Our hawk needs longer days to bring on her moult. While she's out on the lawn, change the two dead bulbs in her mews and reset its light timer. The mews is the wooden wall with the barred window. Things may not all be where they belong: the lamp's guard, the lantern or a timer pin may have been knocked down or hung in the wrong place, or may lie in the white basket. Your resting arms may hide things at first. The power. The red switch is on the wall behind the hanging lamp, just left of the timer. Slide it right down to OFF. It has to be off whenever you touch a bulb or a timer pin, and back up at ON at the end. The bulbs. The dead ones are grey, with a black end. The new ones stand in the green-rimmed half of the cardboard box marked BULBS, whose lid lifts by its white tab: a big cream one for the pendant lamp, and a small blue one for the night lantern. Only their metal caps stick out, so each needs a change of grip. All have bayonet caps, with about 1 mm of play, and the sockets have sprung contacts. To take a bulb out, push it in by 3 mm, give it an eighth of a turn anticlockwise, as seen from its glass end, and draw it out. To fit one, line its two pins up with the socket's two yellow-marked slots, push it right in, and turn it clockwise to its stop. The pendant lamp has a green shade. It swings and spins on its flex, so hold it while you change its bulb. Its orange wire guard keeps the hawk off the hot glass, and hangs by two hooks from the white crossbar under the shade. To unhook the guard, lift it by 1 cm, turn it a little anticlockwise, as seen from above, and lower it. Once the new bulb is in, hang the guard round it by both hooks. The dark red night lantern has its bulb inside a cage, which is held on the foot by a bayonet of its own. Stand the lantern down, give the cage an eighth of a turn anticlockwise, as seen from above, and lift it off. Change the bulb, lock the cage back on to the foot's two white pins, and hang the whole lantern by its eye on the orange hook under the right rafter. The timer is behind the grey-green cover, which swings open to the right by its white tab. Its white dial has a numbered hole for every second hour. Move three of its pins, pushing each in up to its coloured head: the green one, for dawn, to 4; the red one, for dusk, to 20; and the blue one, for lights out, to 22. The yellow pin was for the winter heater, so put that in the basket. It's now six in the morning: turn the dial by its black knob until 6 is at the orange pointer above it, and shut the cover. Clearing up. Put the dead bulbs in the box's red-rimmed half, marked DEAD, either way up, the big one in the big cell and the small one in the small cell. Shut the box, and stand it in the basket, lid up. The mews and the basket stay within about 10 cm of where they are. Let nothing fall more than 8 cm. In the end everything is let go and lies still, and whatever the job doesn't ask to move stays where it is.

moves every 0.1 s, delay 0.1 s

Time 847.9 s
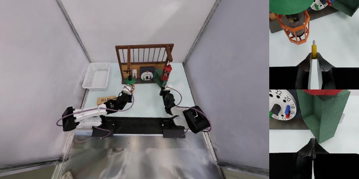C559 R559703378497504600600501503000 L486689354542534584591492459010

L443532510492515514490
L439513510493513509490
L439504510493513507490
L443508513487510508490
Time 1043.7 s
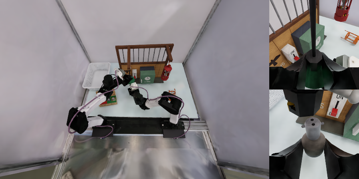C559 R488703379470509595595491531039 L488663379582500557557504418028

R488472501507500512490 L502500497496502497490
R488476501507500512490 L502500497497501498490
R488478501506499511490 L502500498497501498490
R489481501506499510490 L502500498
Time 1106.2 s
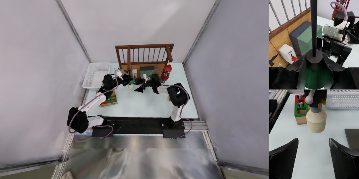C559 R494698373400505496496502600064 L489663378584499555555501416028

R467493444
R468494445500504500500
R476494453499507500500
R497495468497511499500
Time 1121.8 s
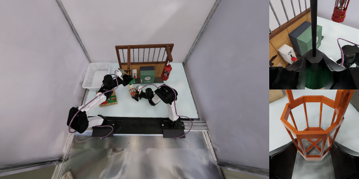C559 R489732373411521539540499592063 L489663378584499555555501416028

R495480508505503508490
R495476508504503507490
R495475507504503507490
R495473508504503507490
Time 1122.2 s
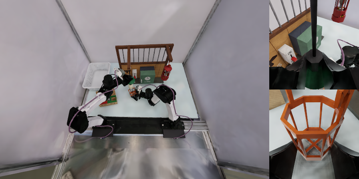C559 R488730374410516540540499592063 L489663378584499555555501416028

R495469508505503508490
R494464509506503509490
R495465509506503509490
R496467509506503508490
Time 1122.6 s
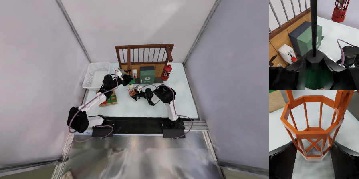C559 R487729374409515540540500592063 L489663378584499555555501416028

R497471508505503507490
R498474508505503506490
R498475508505503505490
R498475508505503505490
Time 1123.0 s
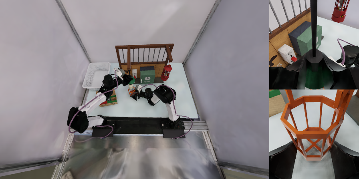C559 R486727374409513540540500592063 L489663378584499555555501416028

R498477507505502505490
R499484505503501504490
R500495502
R501503500
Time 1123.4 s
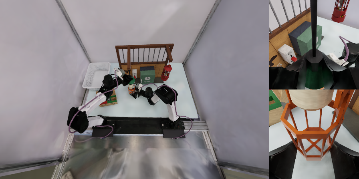C559 R485720376409506542542497591063 L489663378584499555555501416028

R502504500
R502504500
R502504500
R501504499
R501504499
R501504499
R501504499
R500504498
R498498499500500500490
R497492501
R496486502501501502490
R496480503501501504490
R496474504502501504490
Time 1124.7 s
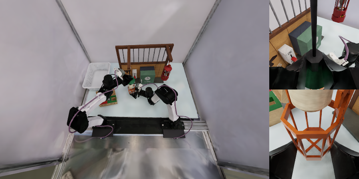C559 R485720376409506542542498591063 L489663378584499555555501416028

R496471503502501503490
R496470502
R497471502
R497475501
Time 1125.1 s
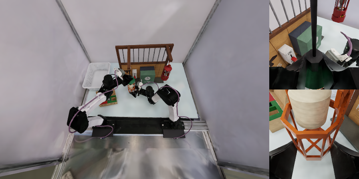C559 R485712377409502542542497591063 L489663378584499555555501416028

R498479501
R498481501
R498480500
R498479500
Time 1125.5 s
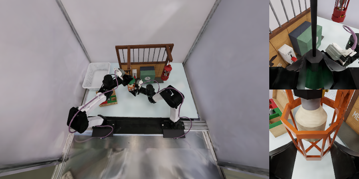C559 R485706377409502542542497591063 L489663378584499555555501416028

R498478500
R498485501
R499491501
R499498501
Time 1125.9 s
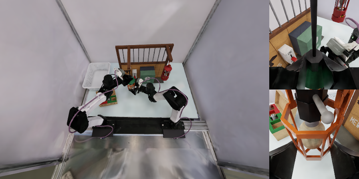C559 R484700377409501542542497591063 L489663378584499555555501416028

hold
R499498501
R499497501
R498496501
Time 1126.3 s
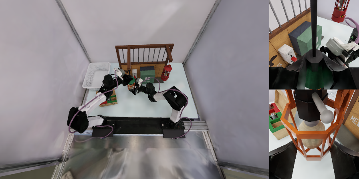C559 R485701377410503543542498590063 L489663378584499555555501416028

R498495501
R499495500
R500496500
hold
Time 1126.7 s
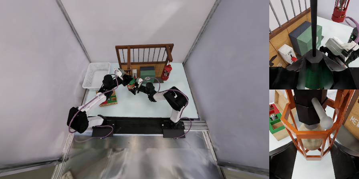C559 R484700377410503543543498590063 L489663378584499555555501416028

hold
hold
hold
R499501499499504500490
R498500499499508501490
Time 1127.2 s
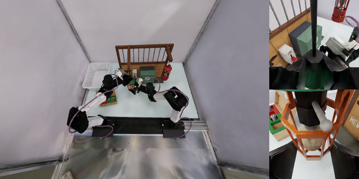C559 R484699377410502543543498590063 L489663378584499555555501416028

R498499499499512501490
R500499499499514501490
R504501502499516500490
R507501502500517500490
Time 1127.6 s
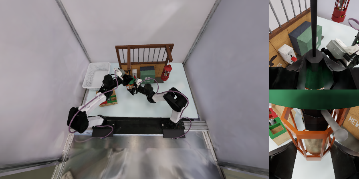C559 R482698376414503551551499586063 L489663378584499555555501416028

R508501502500517501490
R508501502501517501490
R509501502501517501490
R509501502501517501490
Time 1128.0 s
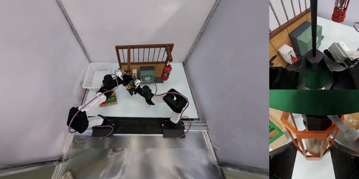C559 R481699377422503563563499578063 L489663378584499555555501416028

R509501502501517501490
R509501502500517501490
R509501503500518502490
R509501503500518502490
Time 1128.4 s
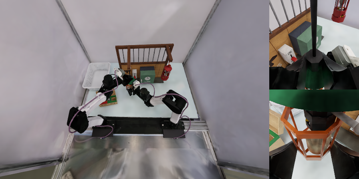C559 R482699377432503573573499568063 L489663378584499555555501416028

R508501503501513501490
R506501503501508501490
R503501502501504501490
R502501502
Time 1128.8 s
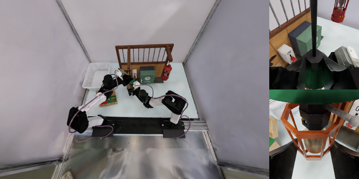C559 R483699377441503581581499559063 L489663378584499555555500416028

hold
hold
hold
R502502501
R503503501
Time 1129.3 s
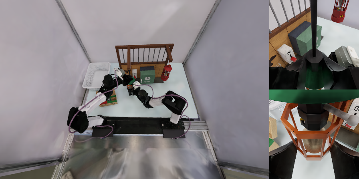C559 R484698377442503582582499558063 L489663378584499555555500416028

R503504500
R503504500
R503504500
R503504500
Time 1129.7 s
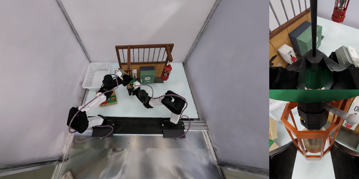C559 R484698377442502582582500558063 L489663378584499555555500416028

R503504499
R503504500
R503503500
R503504499
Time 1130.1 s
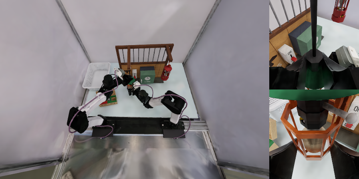C559 R484698377443502582582500557063 L489663378584499555555501416028

R502503499
R501503499
R500503499
R500503499
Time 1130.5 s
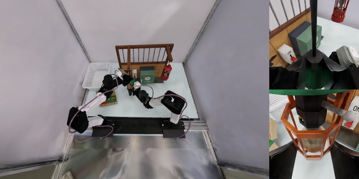C559 R484699377443501582582500557064 L489663378584499555555500416028

R500503499
R500503499
R500503499
R500503499
R500503499
R500503499
R500503499
R500503499
R500506499
R500509499
R500512500
R500514500
R500514501
R501517500498500497490
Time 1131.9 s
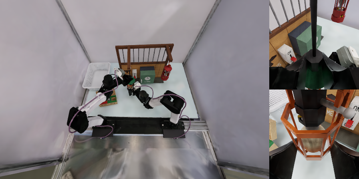C559 R484699377443499582582501557064 L489663378584499555555500416028

R501520500498500497490
R501521499498500496490
R501520499497500496490
R502520499497500495490
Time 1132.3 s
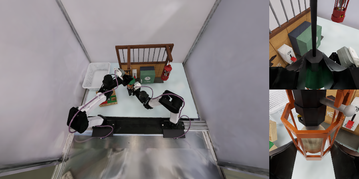C559 R484699378443497582582502557064 L489663378584499555555500416028

R502520499496500495490
R502519499496500495490
R502519499496500495490
R502519499497500495490
R502518499497500495490
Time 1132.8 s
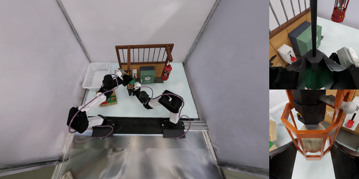C559 R484700378443497582582502557064 L489663378584499555555500416028

R501511499498500496490
R500509499498500496490
R501509499498500496490
R501509500498500496490
R501509500498500496490
R501509500498500496490
R500508499498500497490
R500508499498500497490
R501507500498500497490
R501507500498500497490
R501507500498500497490
R500507499498500497490
R500507499498500497490
R500507499498500497490
R500507500498500498490
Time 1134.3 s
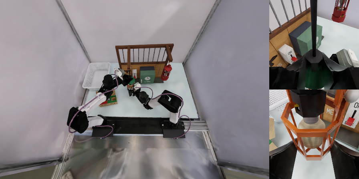C559 R484702378443498582582501557064 L489663378583499555555501417028

R500507499498500498490
R500505500
R500502500500500499490
R500502500500500499521
R500502500499500499521
R500502500499500500520
R498485501503500505500
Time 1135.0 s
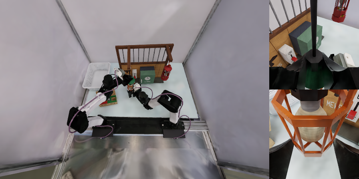C559 R486709377444508582582497557083 L489663378583499555555501417028

R494466503508500512500
R493459504509500514500
R492458505510500515500
R492459504509500514500
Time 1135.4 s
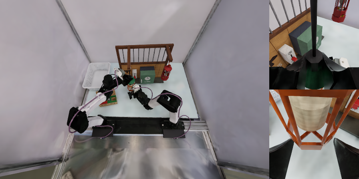C559 R486713376444513582582495557084 L489663378583499555555501417028

R493461504509500514500
R501465494508500512500
R508469484507500510500
R519473475505500508500
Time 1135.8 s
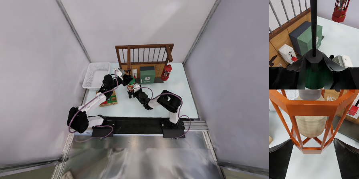C559 R486708376443507582582497557084 L489663378583499555555501417028

R526478473503500505500
R534476480502501504500
R539474486501502503500
R535478491
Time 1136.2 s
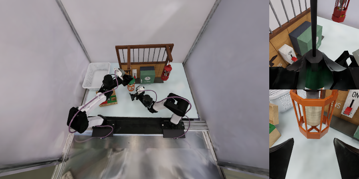C559 R492701367441502581581499559084 L489663378583499555555501417028

R536482493498500499500 L500500500499501500533
R539488497496500496500 L500500500499500500533
R543492496495499494500 L500499500500500500531
R532498496495498494500 L502491496504502499500
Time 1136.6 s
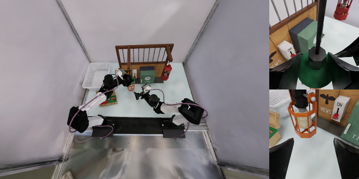C559 R503690365442498581581501558084 L488666380582503557557497418058

R530502494494497493500 L503486494507504499500
R530508493492496491500 L503486494507504499500
R537505493491497491500 L503487495506504499500
R530503494493497493500 L503487495506503499500
